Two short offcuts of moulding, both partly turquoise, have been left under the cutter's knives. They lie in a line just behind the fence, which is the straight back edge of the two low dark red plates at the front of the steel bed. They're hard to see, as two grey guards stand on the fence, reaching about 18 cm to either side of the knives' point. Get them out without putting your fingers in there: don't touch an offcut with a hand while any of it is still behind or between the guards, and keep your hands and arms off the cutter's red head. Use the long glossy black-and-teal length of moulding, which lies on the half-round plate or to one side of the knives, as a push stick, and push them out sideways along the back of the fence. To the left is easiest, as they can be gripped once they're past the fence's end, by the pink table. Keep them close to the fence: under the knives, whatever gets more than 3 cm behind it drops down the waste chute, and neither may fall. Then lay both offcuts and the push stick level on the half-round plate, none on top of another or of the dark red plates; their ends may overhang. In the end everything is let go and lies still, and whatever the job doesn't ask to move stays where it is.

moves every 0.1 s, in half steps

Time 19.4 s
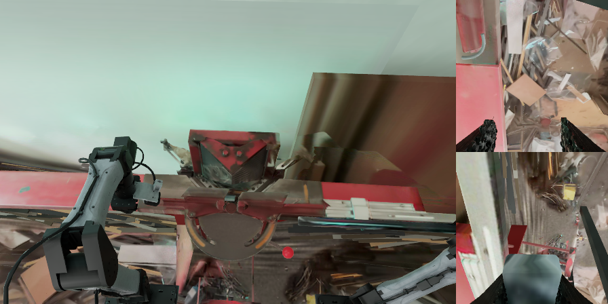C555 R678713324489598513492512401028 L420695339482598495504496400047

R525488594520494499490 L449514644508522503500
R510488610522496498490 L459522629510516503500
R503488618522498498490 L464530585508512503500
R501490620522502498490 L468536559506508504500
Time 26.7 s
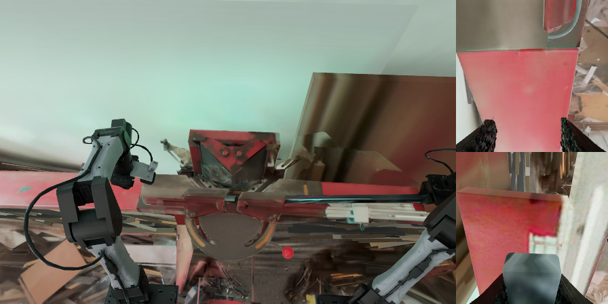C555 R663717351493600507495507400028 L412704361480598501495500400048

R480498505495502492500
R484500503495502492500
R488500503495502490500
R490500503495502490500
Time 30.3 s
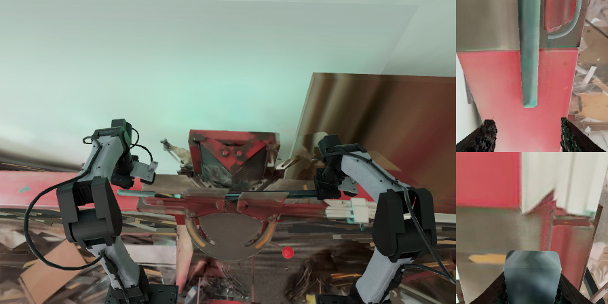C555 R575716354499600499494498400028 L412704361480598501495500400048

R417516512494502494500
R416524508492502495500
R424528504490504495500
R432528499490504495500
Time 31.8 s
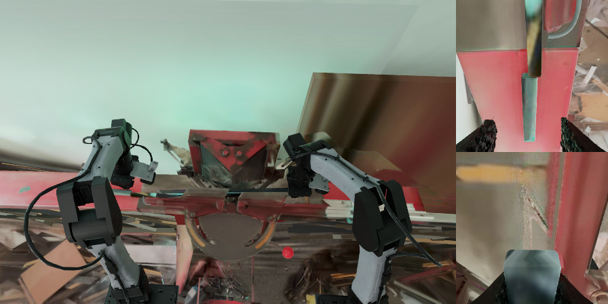C555 R554717356499600498494498400028 L412704361480598501495500400048

R502522500494502494500
R504514498496502496500
R504504498
hold
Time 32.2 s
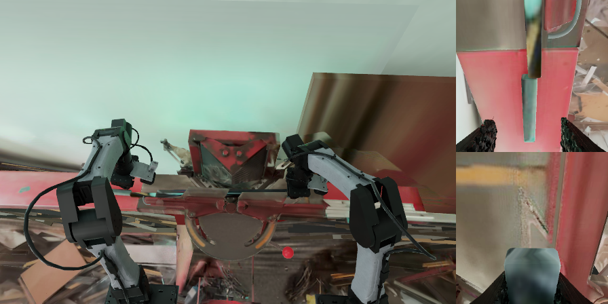C555 R554719356499600495493495400028 L412704361480598501495500400048

hold
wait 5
R502502500500500498490 L504520498
L508542495
R526500498 L510562497502498500500
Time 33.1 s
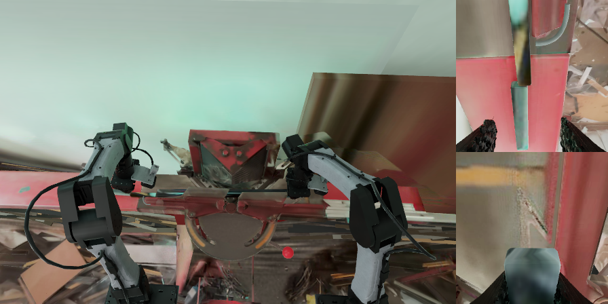C555 R554719356500600495493495400028 L412707359480598498495497400048

R550498496 L511570509508496501500
R582496492500500502490 L510564521510496501500
R607494488 L506558528512496501500
R630484490 L500552530512496501500
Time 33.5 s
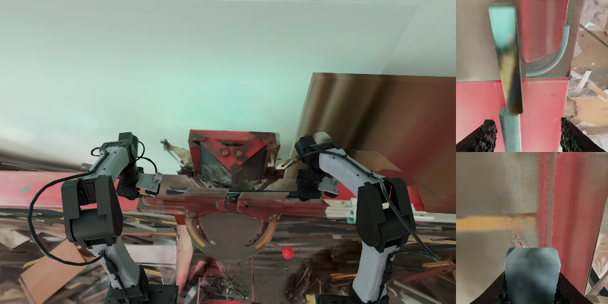C555 R563721354498600492490491401028 L414715357480598497496496400048

R636474496508492501490 L500556526508496501500
R642472497510488501490 L500554522
R644470495508486501490 L499550520
R642470493508484503490 L499542518
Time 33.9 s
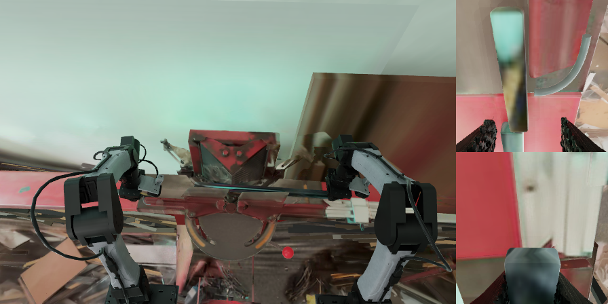C555 R591720354500600492485492402028 L414721358480598500497499400048

R640468490508482503490 L499538516
R638466490508480503490 L501532514
R638462496508480503490 L501530512
R639460504514480503490 L501526510
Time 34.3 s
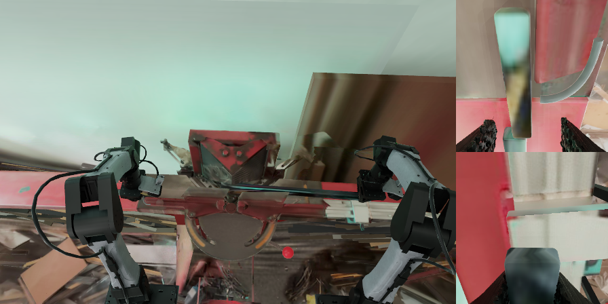C555 R615716352500600494484494401028 L414722358480598501497500400048

R641470504518480503490 L501526510
R638486496518480505490 L501526508
R636494496520478504490 L501526508
R637490504526478504490 L501526508
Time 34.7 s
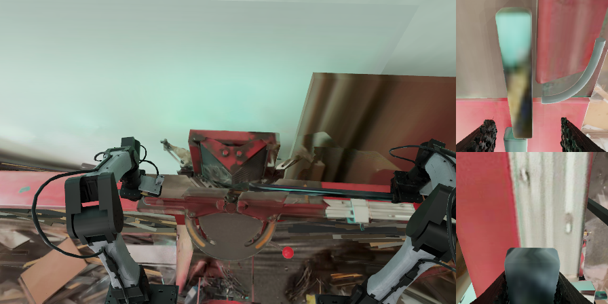C555 R641714349502600499485500401028 L414722359480598501497501400048

R635486514532478504490 L501526508
R636484522536478503490 L501526508
R636484524538478503490 L501526508
R616486523534478503490 L500520506
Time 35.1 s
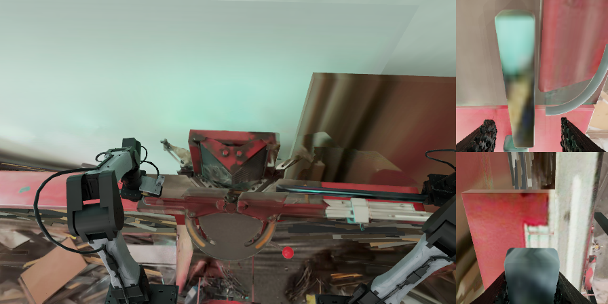C555 R666712348502599511487511402028 L414724359480598500498500400048

R594488521530480504490 L500510506
R560490520523480506490 L500502506
R541490517517482507490
R521492516513484507490
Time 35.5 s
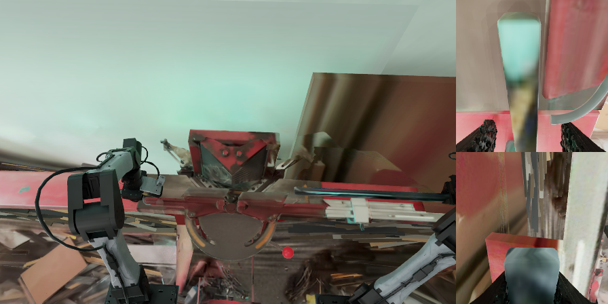C555 R679712349503598518490518402028 L414725359480598500498500400048

R509494513511486507490
R499496508511490507490
R499496508511492507490
R499496508511492507490
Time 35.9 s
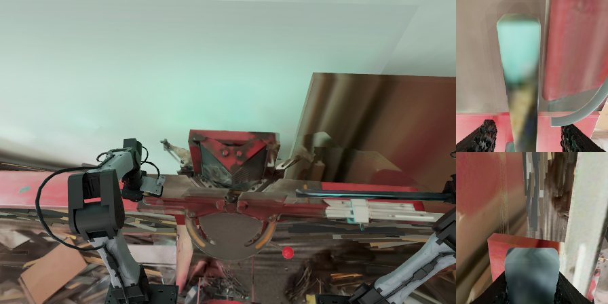C555 R680711349502598518493518402028 L414725359480598500498500400048

R499496510512492505490
R499496512512494505490
R497498512512494505490
R499498512512494505490
R499498512510494505490
R499498512510494505490
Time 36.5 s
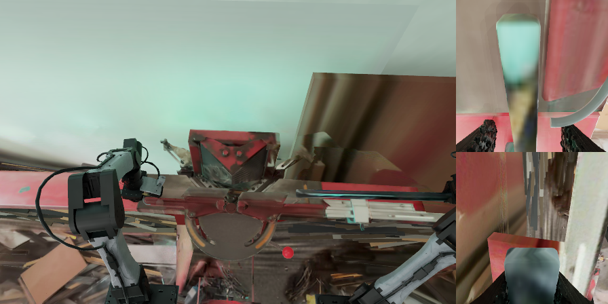C555 R680711349501598518493518402028 L414725359480598500498500400048

R499498510510494505490
R499496512512494505490
R499496512512494505490
R499496512512494505490
R499496512512494505490 L500498502500500500460
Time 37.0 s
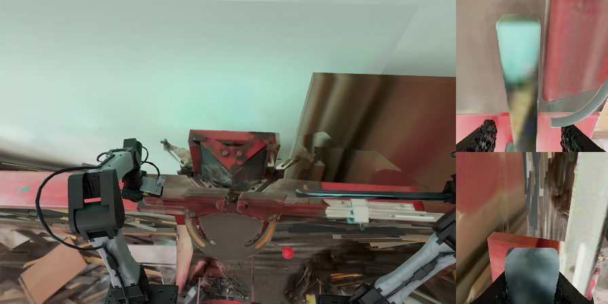C555 R680711349501598518493518402028 L414725359480598500498499400038

R499496510512494505490 L500498502500500500460
R501498510510494503490 L500498502500500500472
R499498510508494503490 L500498502500500500486
R499498510508496501490 L500498502500500500486
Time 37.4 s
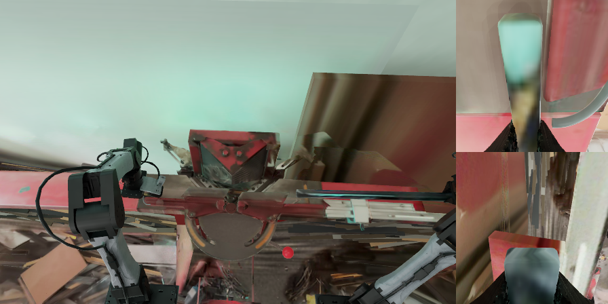C555 R680711349500598519493519402028 L414725359480598500498500400015

R499498510508496501490 L500498500500500500486
R497498486504496504490 L500476500
R497500462498496504490 L500452500
R495502434492498507490 L504424496
R491496412488498507490 L507402485
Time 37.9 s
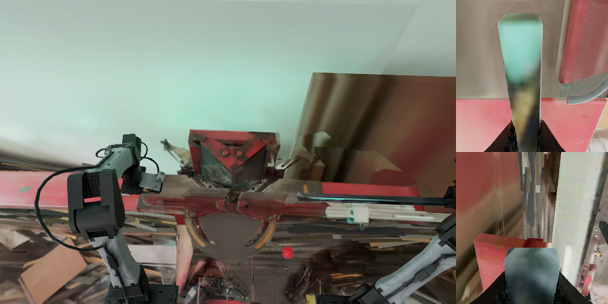C555 R680714344497599516492516402028 L414721362480598501498500400015

R485486403486496505490 L522402450
R479472403486496501490 L534404421
R471464406488492499490 L555432382
R465466408488492499490 L569464352492500499490
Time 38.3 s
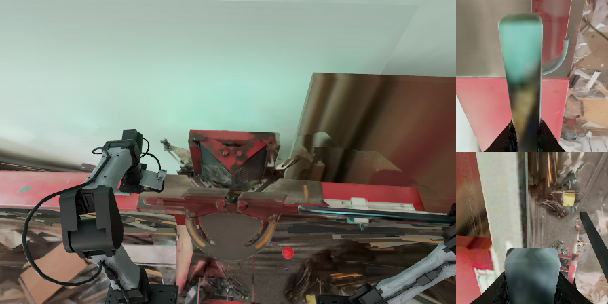C555 R678716331493599508490507401028 L418709357479598505497504400015

R455476411486490499490 L589490351490500499490
R447484412486490501490 L601496370492496499490
R448486424486490499490 L616500409496494500490
R455486435490490497490 L623504431496490500490
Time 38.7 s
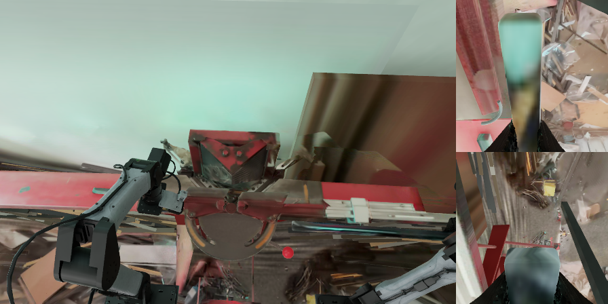C555 R669716316488599498493498400028 L440708338480598504490502401015

R473484454494490494490 L629508450496486500490
R484484467497492492490 L627512456494484500490
R495482482501494492490 L628514466494482500490
R497482488501494492490 L631508476496482498490
